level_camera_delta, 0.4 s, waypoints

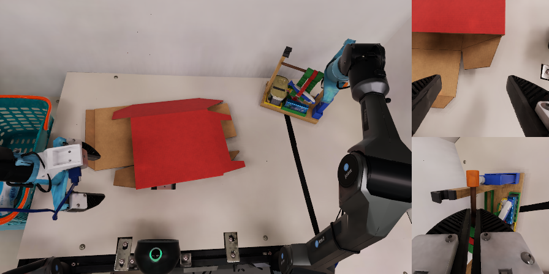R 416 519 500, 28 80 53, -26 60 -76, 7. L -212 622 207, 58 79 19, 25 5 -97, 92. Camera 711, 9 88 47, 99 -10 0

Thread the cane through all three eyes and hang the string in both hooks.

R501471507510499498493 L499499500500499500501
